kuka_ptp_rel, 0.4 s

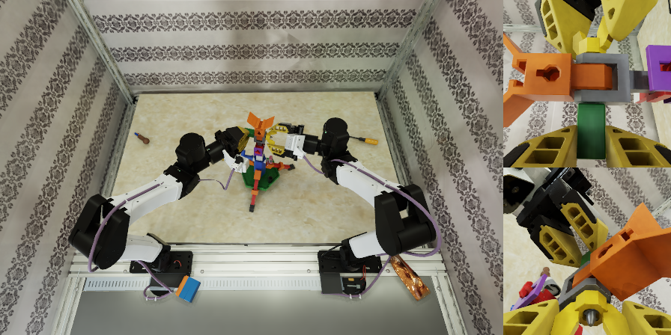R joints 18 82 43 37 -57 -45, 313 -59 279, 25 97 -2, 71 -17 69, 44. L joints -30 77 41 34 21 89, 324 28 280, 59 -80 -4, -5 1 -100, 19. Camera -173 -11 966, 49 2 -87, 0 -100 -2

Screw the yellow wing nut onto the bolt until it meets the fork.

R: PTP_REL {A1 -0.45, A2 0.76, A3 2.02, A4 -3.26, A5 -1.95, A6 34.88}
R: GRIP(41.6)
L: PTP_REL {A1 0.18, A2 0.08, A3 0.15, A4 -0.38, A5 0.56, A6 0.00}
L: GRIP(0.0)
